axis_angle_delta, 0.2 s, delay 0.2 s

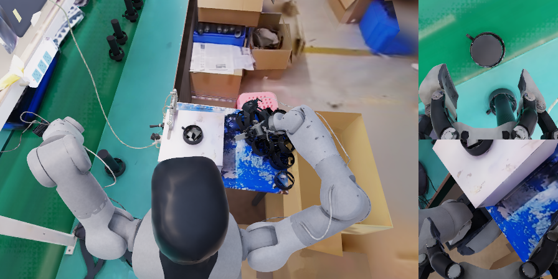R 438 -175 304, 13 69 -71, 70 -58 -43, 125. L 369 595 208, 21 48 -85, 91 -41 0, 87. Camera -83 -49 1163, 49 1 -87, 7 -100 3

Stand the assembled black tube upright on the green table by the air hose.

right position: 0.0 0.0 0.0; gripper: 12.6
left position: 0.3 1.0 -1.3; rotation: -0.03 0.83 0.55 0.1; gripper: 8.7
